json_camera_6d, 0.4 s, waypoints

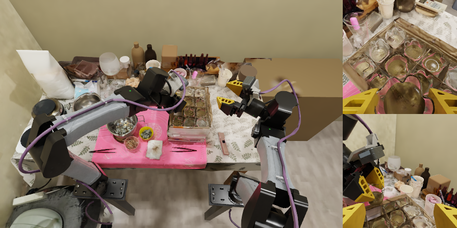R 183 -75 678, -81 -50 30, 58 -72 38, 62. L 30 -61 770, 63 -6 77, 61 65 -45, 44. Camera 840, 0 -55 -84
{"right": {"position": [0.183, -0.075, 0.678], "rotation": [-0.030, -0.482, -0.875, 0.584, -0.720, 0.376], "gripper": 0.062}, "left": {"position": [0.030, -0.061, 0.770], "rotation": [0.471, -0.762, -0.445, 0.614, 0.645, -0.455], "gripper": 0.044}}

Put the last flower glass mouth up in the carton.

{"right": {"position": [0.184, -0.065, 0.694], "rotation": [0.001, -0.564, -0.826, 0.578, -0.673, 0.461], "gripper": 0.062}, "left": {"position": [0.025, -0.060, 0.763], "rotation": [0.471, -0.745, -0.471, 0.602, 0.663, -0.445], "gripper": 0.000}}
